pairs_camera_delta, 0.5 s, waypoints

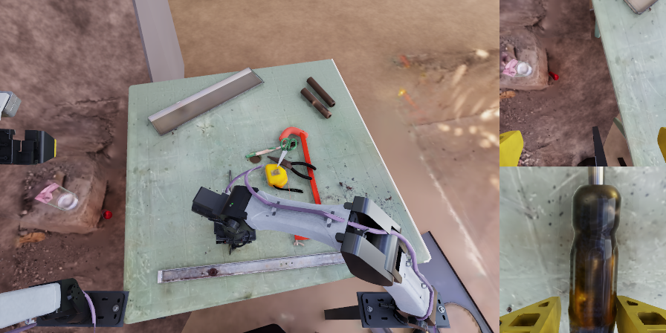R -47 192 755, -12 47 87, 99 -1 14, 36. L -458 -37 559, -1 1 100, 100 2 1, 94. Camera 782, 0 -49 -87

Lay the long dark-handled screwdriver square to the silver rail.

R: position x=-5 y=+5 z=-4 rotation rx=-1.4 ry=-0.2 rz=-0.4 grip=-36 | L: position x=+0 y=+0 z=+0
